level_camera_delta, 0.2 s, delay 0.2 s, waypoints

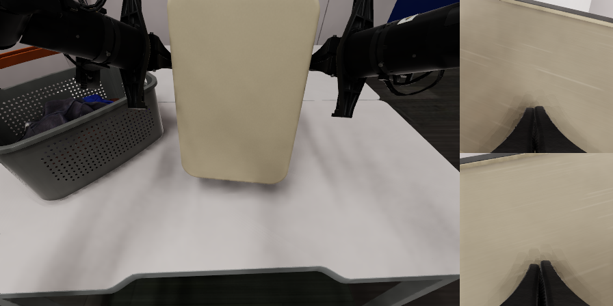R 138 146 366, -43 47 77, -8 83 -55, 0. L -99 153 383, 51 51 69, 1 -81 59, 0. Camera 424, 1 69 72, 100 -1 0

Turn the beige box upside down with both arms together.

R451458492479487503500 L504455486484512497501
